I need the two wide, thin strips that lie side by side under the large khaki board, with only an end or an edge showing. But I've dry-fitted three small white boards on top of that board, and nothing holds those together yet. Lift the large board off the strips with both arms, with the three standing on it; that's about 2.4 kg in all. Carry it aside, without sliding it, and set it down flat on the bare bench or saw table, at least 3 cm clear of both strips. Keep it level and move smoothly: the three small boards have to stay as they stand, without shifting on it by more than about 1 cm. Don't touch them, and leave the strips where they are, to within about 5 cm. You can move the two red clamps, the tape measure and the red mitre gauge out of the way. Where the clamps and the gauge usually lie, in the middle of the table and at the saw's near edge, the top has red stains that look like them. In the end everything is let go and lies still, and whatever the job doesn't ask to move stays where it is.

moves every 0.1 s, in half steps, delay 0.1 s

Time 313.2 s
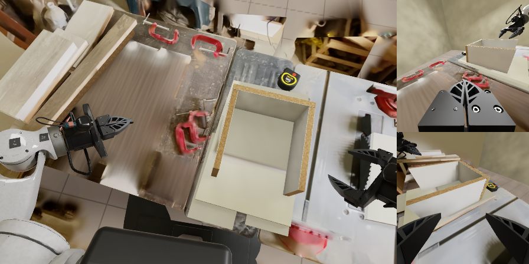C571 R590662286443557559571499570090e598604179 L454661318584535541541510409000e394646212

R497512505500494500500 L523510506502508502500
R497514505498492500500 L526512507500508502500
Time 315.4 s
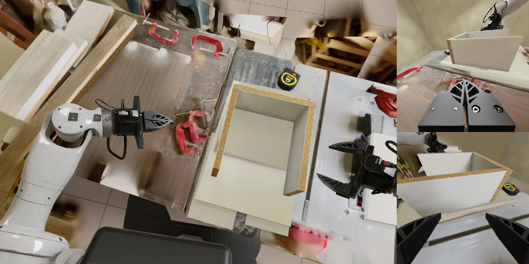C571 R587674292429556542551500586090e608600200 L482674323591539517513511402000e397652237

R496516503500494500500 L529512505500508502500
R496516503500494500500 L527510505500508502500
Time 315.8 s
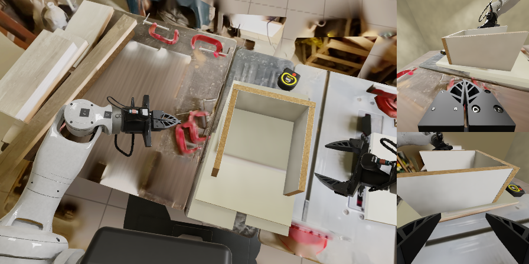C571 R586677293427556539547499588090e609599204 L487677323591540511507511401000e399653242

R498512502498494500500 L522506506500506502500
R498514502500492500500 L525510505500508502500
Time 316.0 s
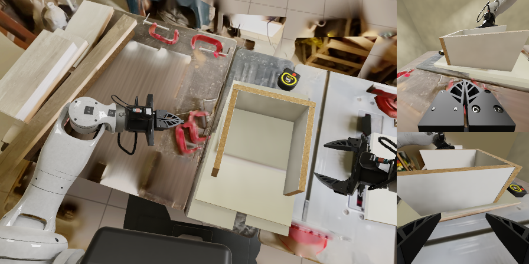C571 R586678293426556538545500589090e609598207 L489678324591541509505511401000e400654244

R496514503500492500500 L527510505500508500500
R496514503498494500500 L527510505500508500500
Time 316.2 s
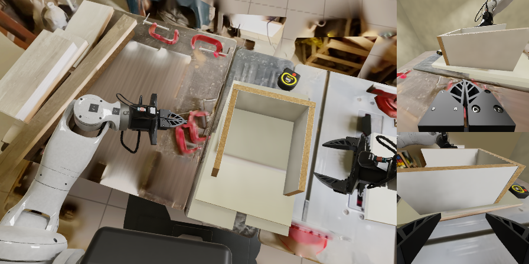C571 R585679294425556536543499590090e610598210 L491679324591541507502511401000e402654246

R496516503498494500500 L529510505500508502500
R496516503498492500500 L530510507502508502500
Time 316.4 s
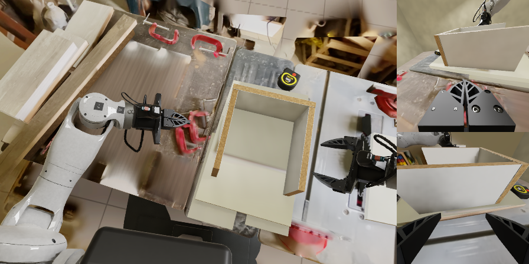C571 R585680294424556535541499591090e610597212 L493680324591542505500511401000e403654248

R498516502498492500500 L529510505502508500500
R498514502500492498500 L527510505500508500500
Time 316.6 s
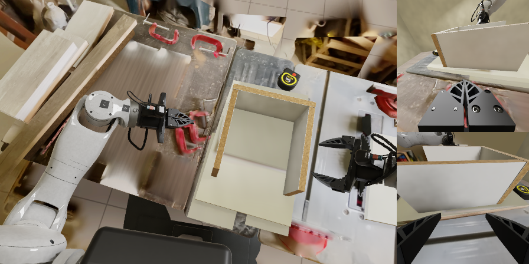C571 R585681295423555532538500592090e610597216 L497681325591542502497512401000e405655251

R498512500 L521508504500506502500
R498510500498496500500 L519506504500506502500
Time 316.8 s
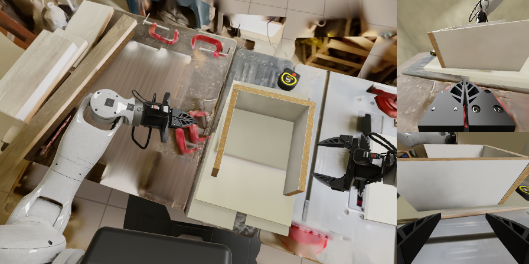C571 R584682295423556530536499593090e610597218 L499682325591542500495511401000e407655253

R498512502498496500500 L521508502500506500500
R498512502500494500500 L521508504500506500500
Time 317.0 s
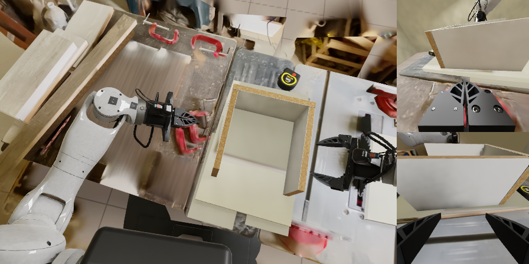C571 R584683295422556529535500594090e610596219 L500683326590543499493511401000e408655254

R498510502 L519506503500506502500e505494524
R500510500498496500500 L519504504e503492524
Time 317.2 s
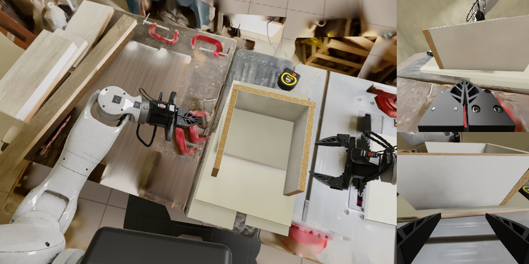C571 R584684296422555528533499594090e610596222 L503684326590543496491511401000e409655257

R498510500 L515506505500504502500
R498508500500496498500 L511506504500504500500
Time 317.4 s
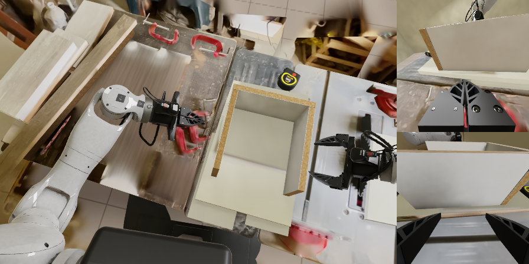C571 R584685296421555527532500595090e610596223 L504685326590543496490511401000e409655258

R500508500 L513502502500504500500
R500506502500496500500 L513504502500504500500
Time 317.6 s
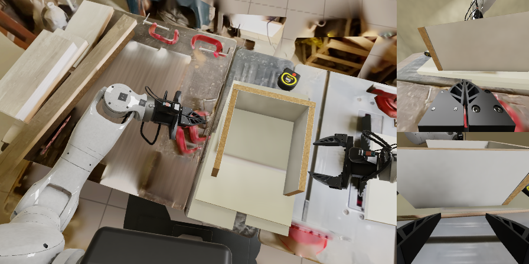C571 R584685296421556526531499595090e610596225 L505685326590543494488511401000e410654260

R500506500 L513504502
R500506500 L511504502500504500500
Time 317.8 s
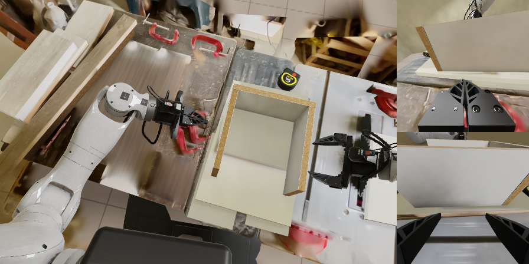C571 R584686297421556525530499595090e610597226 L506686327590543493487511401000e411655261

R500506500 L508502500e499494515
R498506500500498500500 L508502500e496492513
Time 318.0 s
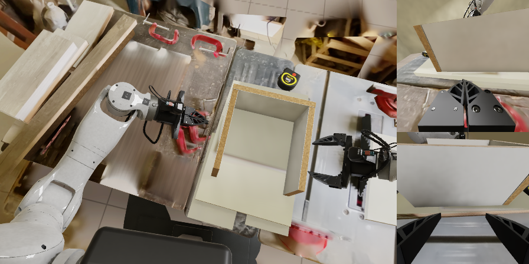C571 R583686297421556525530500596090e610597227 L507686326590543492486511402000e411654262

R498504500 L505504503500502502500
R500504500 L505504503
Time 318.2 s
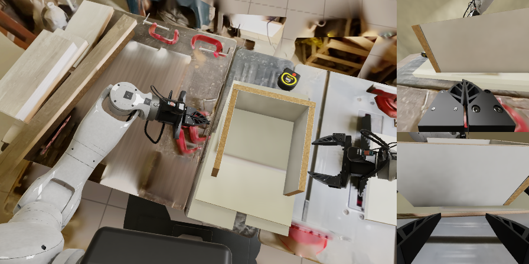C571 R583686297421556524529499596090e610597227 L508687327590544492486511402000e411654263

R500504500498498500500 L507500503
R500504500 L508502498502502500500
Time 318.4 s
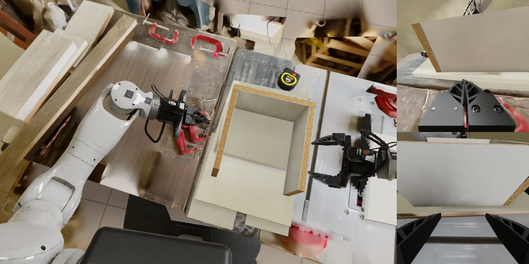C571 R583687297420556524529500596090e610597228 L508687327589544491485511402000e411654263

R500504500 L506502501
R500504500500498500500 L506504501500502500500
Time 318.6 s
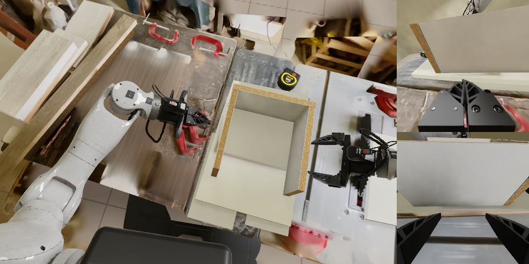C571 R583687297420556523528500596090e610597229 L509687327589544491485511402000e412654263

R500504500 L509502502
R500504500 L508502500500504502500
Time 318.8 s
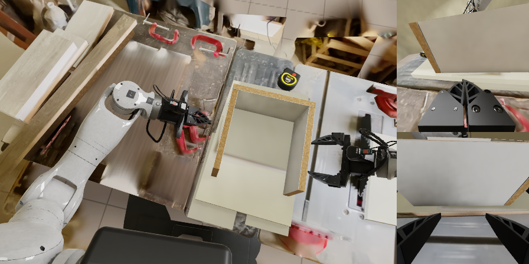C571 R583687297420556523527500596090e609597229 L509687327589544491484511402000e413654264

R500504500500498500500 L508502500e499492515
R498504500 L506502501
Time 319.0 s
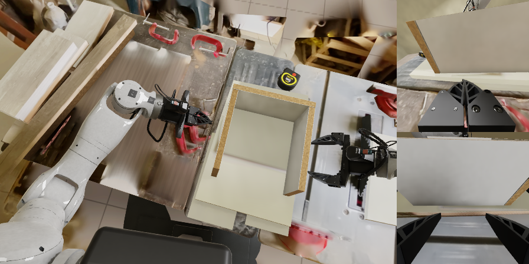C571 R583687297420556523527500596090e609597230 L511687327589544489483511402000e413653265

hold
hold
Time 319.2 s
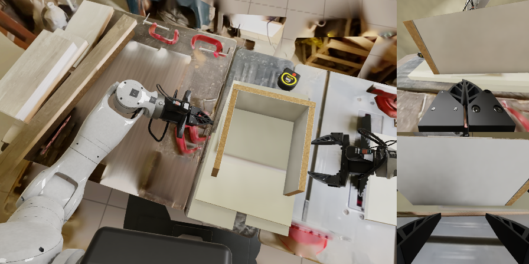C571 R583688297420556522526500596090e609597230 L511688327589544489483511402000e412653266

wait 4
R500512500500500502500 L500510502
R498522502501498506500 L501522504
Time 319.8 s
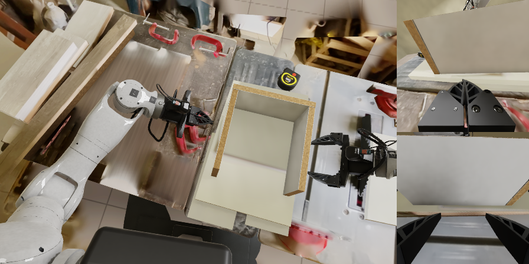C571 R583688297420555522526500596090e609598231 L510688327589544489483511402000e413653266

R498526500 L502524502
R500526500 L506522499
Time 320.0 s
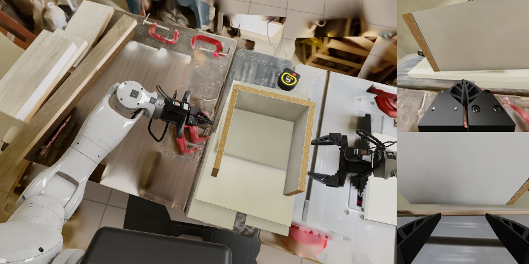C571 R583690298418553522526500597090e609599234 L510690328589544490483511402000e413653266

R498524500 L506520499
R498518500 L506516497
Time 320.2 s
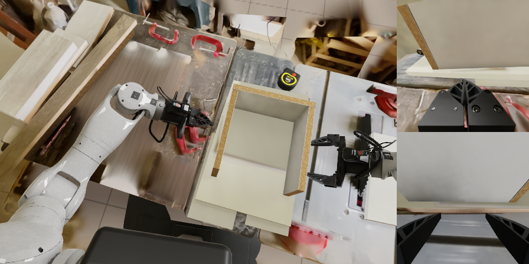C571 R583693298418553522526500597090e608600236 L511692328589544490483511402000e414653266

R496516501 L507514497
R496516501 L509516496
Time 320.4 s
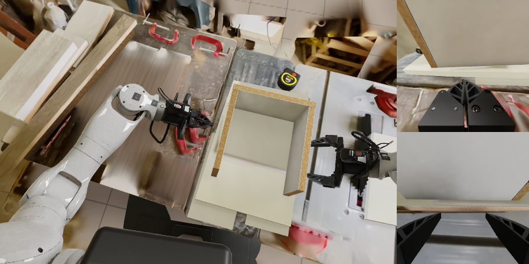C571 R582694298418553522526500597090e608601237 L511694328589544490483511402000e414653266

R496512499 L509512496
R494508501e499514496 L509508496
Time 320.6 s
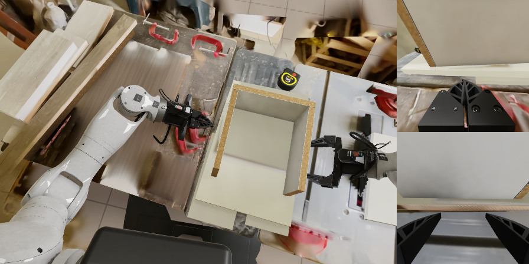C571 R582696298418553522526500597090e607602238 L512695327589544490483511402000e415654266

R491508504e499514494 L511506496
R493506503 L511506496
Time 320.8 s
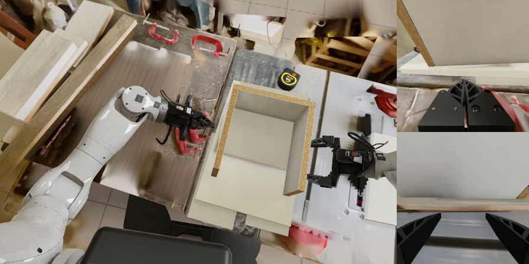C571 R581697298418553522525500597090e607603237 L512696327589545490483511402000e416654266

R492504500 L511504496
R490502500 L511502496
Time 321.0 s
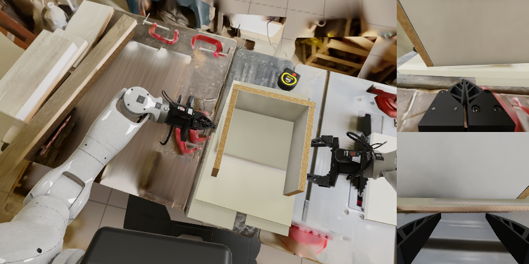C571 R581697298418553522526500597090e607604237 L513697327589544490483511402000e416654266

R490502500 L513502495
R494502499 L509502496
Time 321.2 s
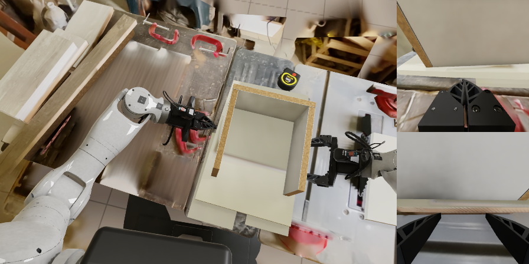C571 R580697299418553522526500597090e607604237 L514697327589544490483511402000e416654266

R494502499498500502500 L507500497
R494502499 L506500497
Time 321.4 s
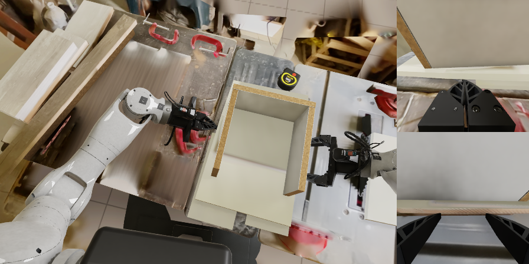C571 R579697299418553522526500597090e607604237 L515697326589544490483511402000e417654266

R494502499 L507500497
R496502499 L507500497
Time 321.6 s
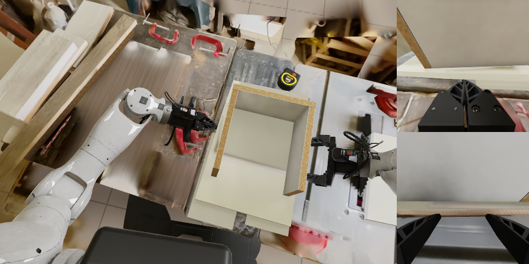C571 R578697299418552522526500597090e607604238 L515697326589544490483511402000e417654266

R494500499e502506489 L506500497
R492500500e502506489 L506500497500502498500
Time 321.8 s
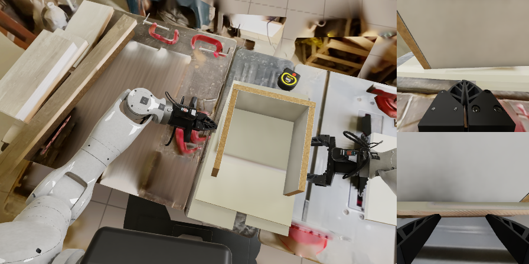C571 R578697299418553522526500597090e607604237 L515697326589544490483511402000e417654266

R492500500 L506498497
R490500500500498502500 L504498497
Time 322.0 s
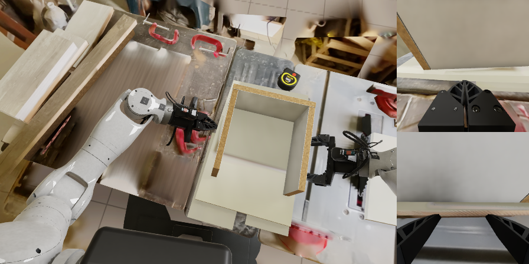C571 R578697299418553522526500597090e607604236 L516697326589544489483511402000e417654266

R488500500 L504498497
R486498501 L503498495
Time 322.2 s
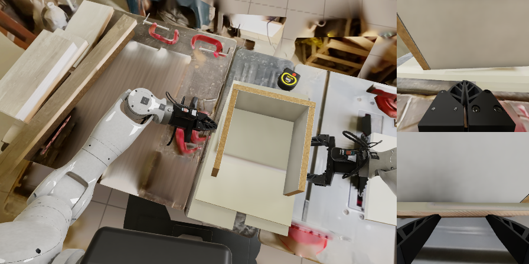C571 R578697299418553522526500597090e607605236 L516697326589544489483511402000e418654266

R486498501 L505496495
R486498501 L504498497
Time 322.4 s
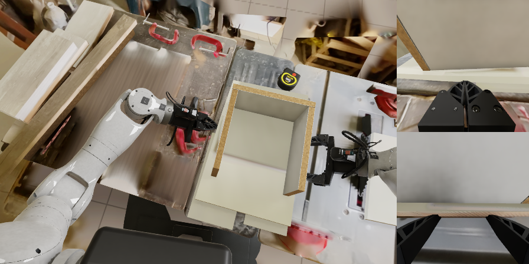C571 R577697300418553522526500597090e607604236 L516697326589544489483511402000e418654266

R486498501 L503498495
R484498501 L505498495
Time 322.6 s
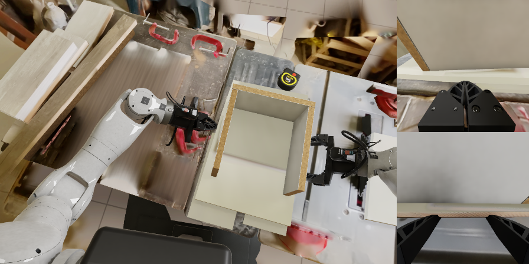C571 R577697300418553522526500597090e607604236 L516697326589544489483511402000e418654266

R486498501 L505498495
R488498500 L504496497
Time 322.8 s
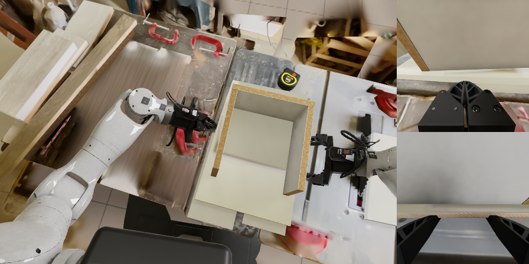C571 R576697300418553522526500597090e607604236 L516697326589544489482511402000e418655266

R490498500 L504496497
R490498500 L504496497
R490498500 L504496497
R490498500 L504496497
R490498500 L504496499
R490498500 L504496499
R487494505503498504500 L507494497
R485490509505498503500 L511490496499502496500
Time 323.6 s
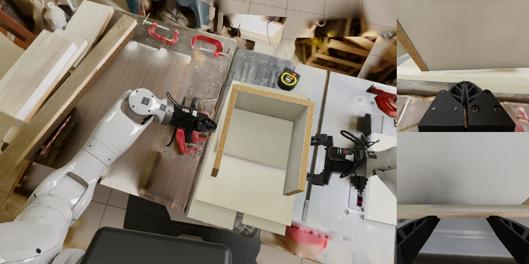C571 R576697300418553522526500597090e607604236 L516697325589544489482511402000e418655266

R484484511505498505500 L513488495
R484482513505498505500 L516484497
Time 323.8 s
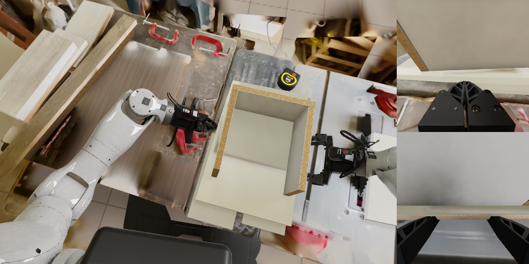C571 R576697300418552522526500597090e607604236 L517697325589544489482511402000e418655266

R484482513505498505500 L514484497
R483478516505498505500 L516480497503502493500
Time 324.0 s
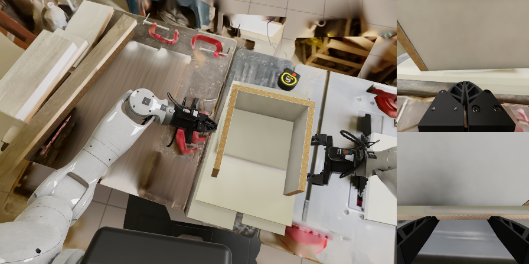C571 R576697300418552522526500597090e607604236 L517697325589544489483510402000e418655266

R481474518505498505500 L520478496503504493500
R481470518507498505500 L520474496501502494500
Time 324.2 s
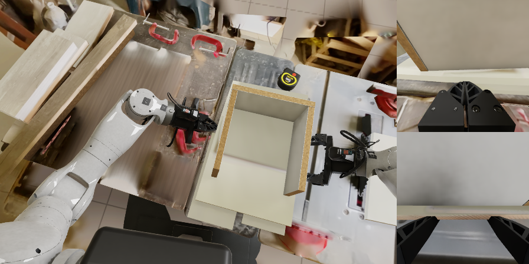C571 R576697300418552522526500597090e607604236 L517697325589544489482510402000e418655266

R481468520507498505500 L522470496501502494500
R481468518507498505500 L521464494503504493500
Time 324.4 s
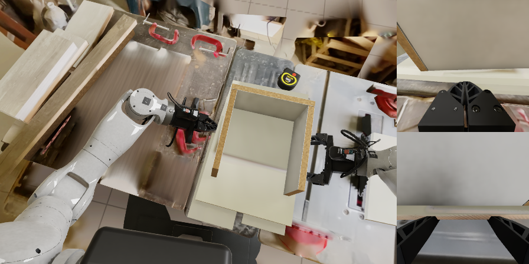C571 R576696300418552522526500597090e608604235 L517697325589545489483510402000e418655266

R481466518507498505500 L519464494503504493500
R479464518507498505500 L517462495501502494500
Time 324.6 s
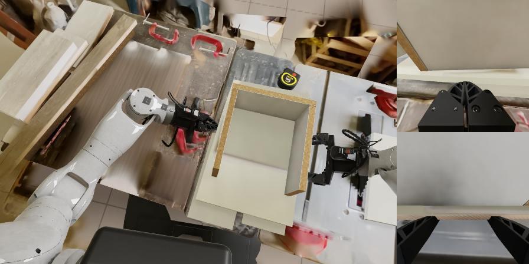C571 R576695299418553522526500597090e608603234 L517695325589545489482511402000e418655266

R479464520507498505500 L515462495501502494500
R479466518507498507500 L517466495502504491500
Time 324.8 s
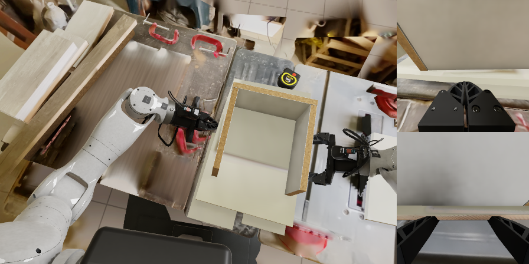C571 R576693300418553522526500597090e608602234 L517694325589545489483510402000e417654266

R481470518505498507500 L517470493500504492500
R481474518505498505500 L517472493500504492500
